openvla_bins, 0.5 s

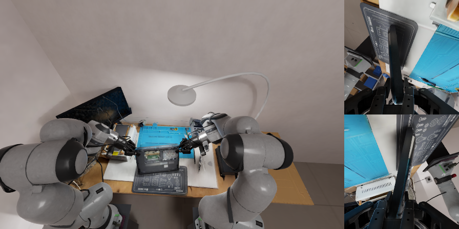R 35 243 1014, -89 43 17, 8 50 -86, 28. L -227 255 984, 74 55 38, -11 -46 88, 30. Camera 1086, 3 -65 -76

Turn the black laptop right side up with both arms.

129 129 125 129 128 128 0 127 128 125 129 129 129 0
